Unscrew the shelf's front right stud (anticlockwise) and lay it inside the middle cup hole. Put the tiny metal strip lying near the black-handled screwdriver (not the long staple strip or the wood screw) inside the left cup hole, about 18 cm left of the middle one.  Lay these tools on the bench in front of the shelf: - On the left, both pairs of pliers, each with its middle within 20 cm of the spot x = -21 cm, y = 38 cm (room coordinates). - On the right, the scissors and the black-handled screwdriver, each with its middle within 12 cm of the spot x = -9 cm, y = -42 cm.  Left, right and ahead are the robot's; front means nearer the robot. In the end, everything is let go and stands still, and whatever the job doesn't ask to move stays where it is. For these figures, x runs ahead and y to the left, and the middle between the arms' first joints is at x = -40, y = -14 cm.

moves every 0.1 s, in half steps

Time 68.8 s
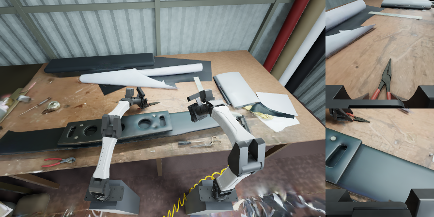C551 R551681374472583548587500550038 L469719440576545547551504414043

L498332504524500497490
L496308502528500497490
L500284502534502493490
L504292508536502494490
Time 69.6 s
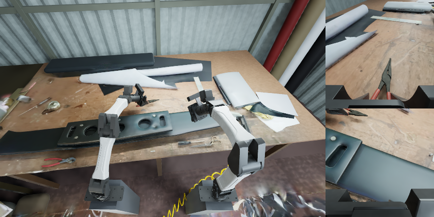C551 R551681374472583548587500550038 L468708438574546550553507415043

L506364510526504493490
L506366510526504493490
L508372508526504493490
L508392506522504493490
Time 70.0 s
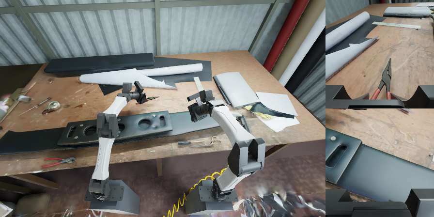C551 R551681374472583548587500550038 L468698439574542552553512416043

L508426504516504495490
L506468504508504496490
L504504504
L500520504
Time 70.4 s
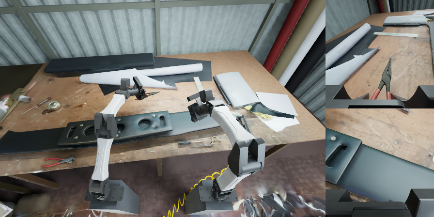C551 R551681374472583548587500550038 L469688439576536554551517416043

L500522504
L500524504
L500530502
L500536500494500502490
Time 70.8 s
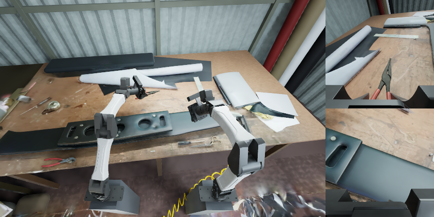C551 R551681374472583548587500550038 L469687440576535554551518416043

L500536498492500502490
L500530498494500502490
L498518498
L498506498
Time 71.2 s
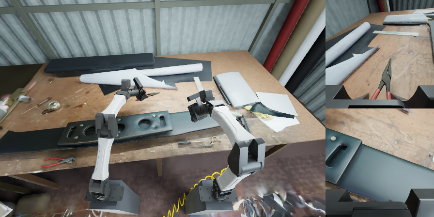C551 R551681374472583548587500550038 L469691440576537553551516416043

L498498496
L500498496
L500498496
L498498496
L488484499500486498490
L480472501500476494490
L455454476492452490490
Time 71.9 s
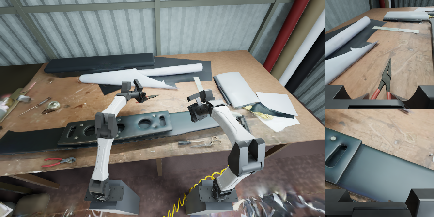C551 R551681374472583548587500550038 L468698437574541554555509417043

L436410461493432488490
L415364434497410484490
L403326428505396480490
L392336413507384474490
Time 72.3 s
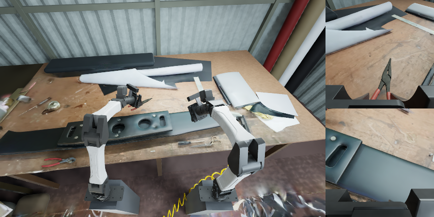C551 R551681374472583548587500550038 L456692420550551570583496444043

L384366403505378470490
L381416389501374466490
L379458375498372464490
L380478367500372460490
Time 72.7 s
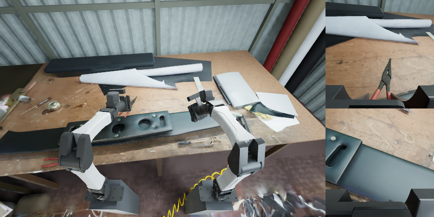C551 R551681374472583548587500550038 L441680401516551585599486490043

L378480361504372460490
L374480354510372460490
L373484346516370461490
L373496338520372463490
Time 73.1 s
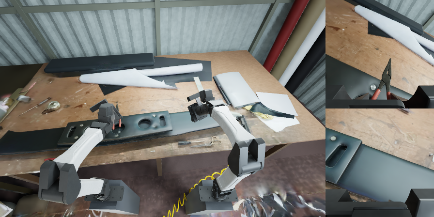C551 R551681374472583548587500550038 L423677376470551581580467550043

L373508330522372465490
L371516326525374471490
L370518322531374475490
L374518324537378482490
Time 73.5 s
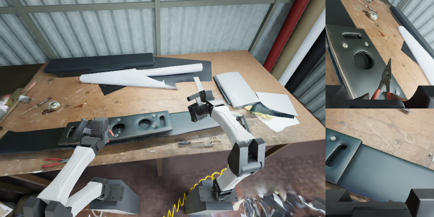C551 R551681374472583548587500550038 L408678351438550561535448578043

L377516328541382486490
L390524361538400492490
L405534390536416498490
L435564427522442503490
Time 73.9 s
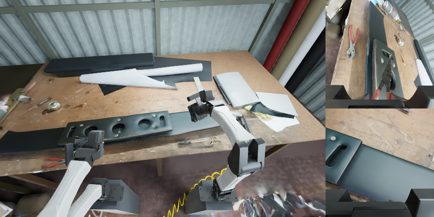C551 R551681374472583548587500550038 L394682332420548536494434575043

L458584454512462505490
L471598469490478508490
L477596481478484509490
L480580497467488513490
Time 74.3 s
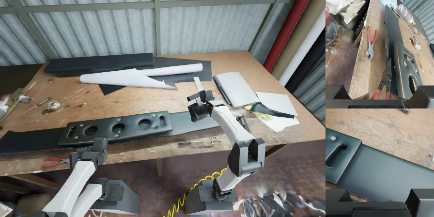C551 R551681374472583548587500550038 L392700325418552522488446583043

L484574503459492512490
L484558505463492512490
L484540507471494513490
L483520517483494513490
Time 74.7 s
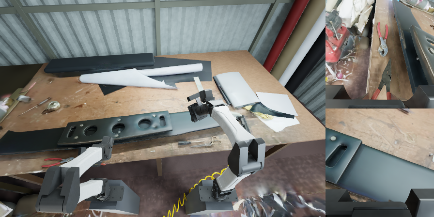C551 R551681374472583548587500550038 L392714322417555504488474596043

L485508523489496514490
L485500525497496512490
L485496521499496512490
L483490517505496512490
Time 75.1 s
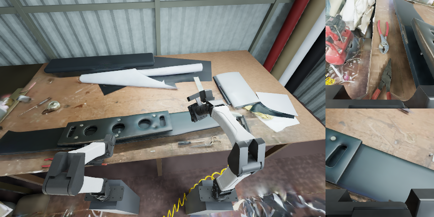C551 R551681374472583548587500550038 L392717323417555499487482598043

L483486515507496512490
L483482515509498512490
L483482513509498512490
L483482513507496512490
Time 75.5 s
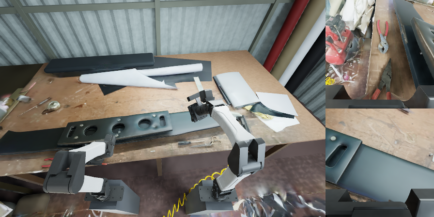C551 R551681374472583548587500550039 L392717323417555500487482598043

L483484511507496512490
L486484509507498512490
L490488508506498508490
L494492506504498506490
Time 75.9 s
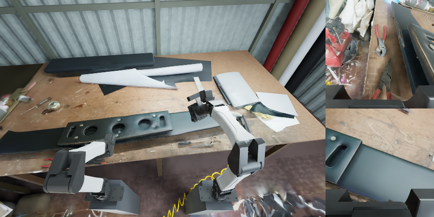C551 R551681374472583548587500550039 L390716324414552500488479597043

L498496504
L498500502
L500502498
L502502498
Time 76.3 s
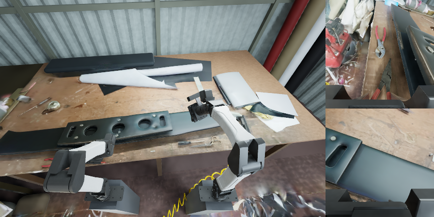C551 R551681374472583548587500550039 L390715325413550500487477596043

L502502496
L502502498
L502502496
L502502496
L502502496
hold
hold
L500502496
L500502496
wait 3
L500500498498502498514
L500498498500502498511
L502498498500502498511
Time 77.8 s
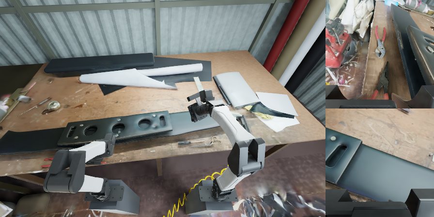C551 R551681374472583548587500550039 L390715325413550501487477596053

hold
L500490498508500498500
L500482498516500499500
L500456492534500497500
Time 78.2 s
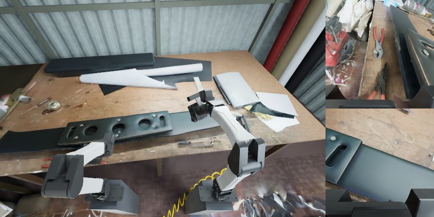C551 R551681374472583548587500550039 L390713326414550503487473595052

L501438482546500498500
L507416484550506494500
L512404491546512494500
L549414520521542489491
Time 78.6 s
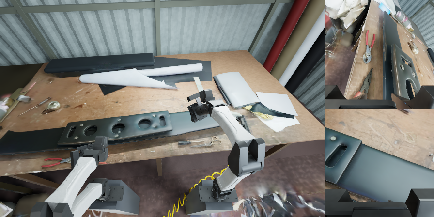C551 R551681374472583548587500550039 L390695327414546524489439578050

L582428552497570488491
L624450584477602487483
L650470599464622490494
L662486597460634496489
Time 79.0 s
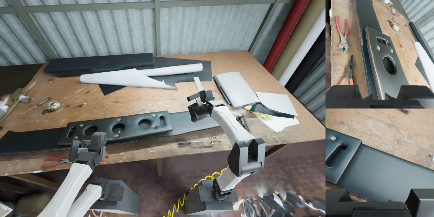C551 R551681374472583548587500550039 L405686337434552554521445580027

L668488597460640500505
L666486587462642506500
L665482579466642511500
L659482563469644517500
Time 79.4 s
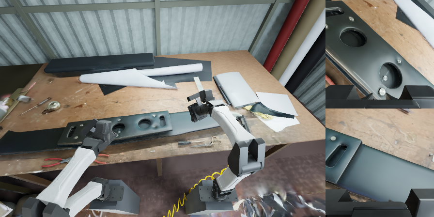C551 R551681374472583548587500550039 L423686349467566567564464568027

L652482549473642519500
L645486532479642523500
L639492518481640527500
L632500496485640533500
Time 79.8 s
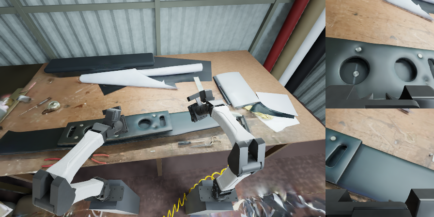C551 R551681374472583548587500550039 L444684357504574567596479517027

L625504479486638537500
L614510461492636542500
L608514453496636542500
L603520440504634542500
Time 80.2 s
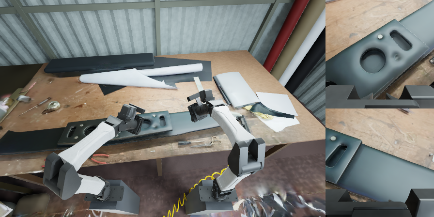C551 R551681374472583548587500550039 L465684355531580551585501447027

L603520434510634542500
L592530422506624538500
L584536416502614536500
L563560433491586534500
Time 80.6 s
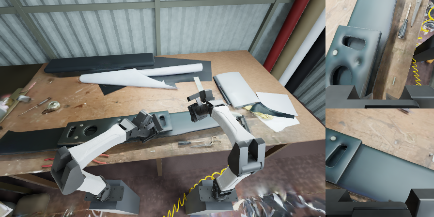C551 R551681374472583548587500550039 L479687345540584535543516411027

L546580450479562533500
L529594475475536527500
L517598489475520521500
L505574486481512511500
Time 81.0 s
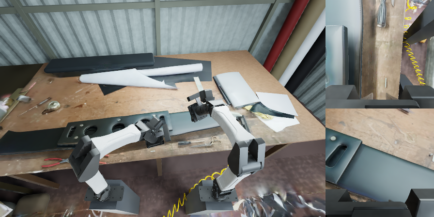C551 R551681374472583548587500550039 L485703340530594517519512402027

L503550484486508505500
L507526486492508500500
L507522486492508498500
L505522488492506498500
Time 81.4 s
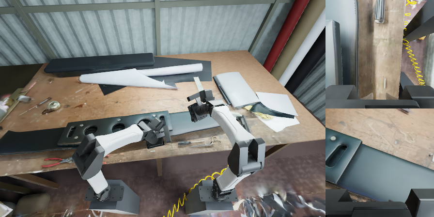C551 R551681374472583548587500550039 L484705340528595515518511402027

L505522488492506498500
L505522486492506498500
L507522486492506498500
L505518488494504498500
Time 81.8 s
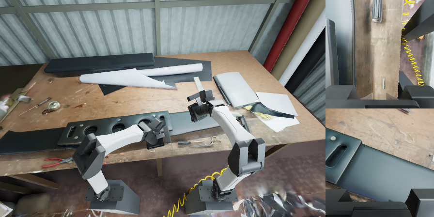C551 R551681374472583548587500550039 L484706339528595513516508402027

L504512494
L506504498
L506500502
hold
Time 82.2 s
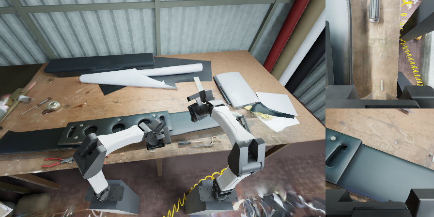C551 R551681374472583548587500550039 L485707339530595512516507401027

hold
hold
hold
L506510502498502504500
L514520505496502506500
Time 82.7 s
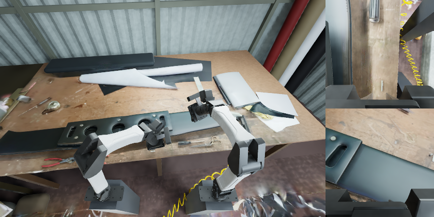C551 R551681374472583548587500550039 L485708339529595511516507401027

L514538503492502510500
L516540505492504510500
L516530505494504508500
L514522505496502506500
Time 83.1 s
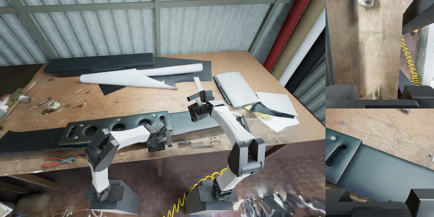C551 R551681374472583548587500550039 L484718337521598503514500401027

L512510507
L512504507500502500500
L514504507500502500500
L512506507
